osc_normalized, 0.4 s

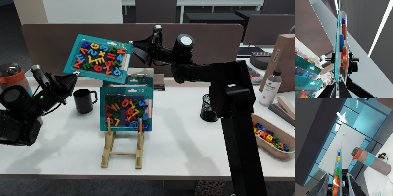R 499 1 339, 13 97 23, 50 13 -86, 28. L 370 176 288, 73 -61 33, -50 -13 86, 2. Camera -212 -47 581, 84 -1 -55, -1 -100 0

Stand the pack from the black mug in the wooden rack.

[0.004, 0.030, 0.003, 0.000, 0.000, 0.000, 0.43, 0.000, 0.000, 0.000, 0.000, 0.000, 0.000, 1.00]
